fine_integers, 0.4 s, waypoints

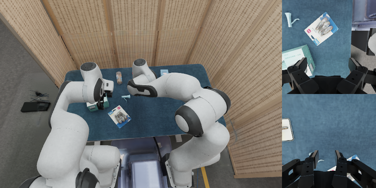R 476 23 195, 1 0 -100, -99 -12 -1, 35. L 326 250 315, -3 -1 -100, -100 -2 3, 85. Camera -109 41 1140, 51 -3 -86, -1 -100 3
47604,2271,19526,-23452,20830,-181,3462,32602,25019,31485,22191,-21855,-134,8494

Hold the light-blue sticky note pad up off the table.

53740,11683,11026,-23473,20893,23,3456,32602,25019,31485,22191,-21855,-134,8494
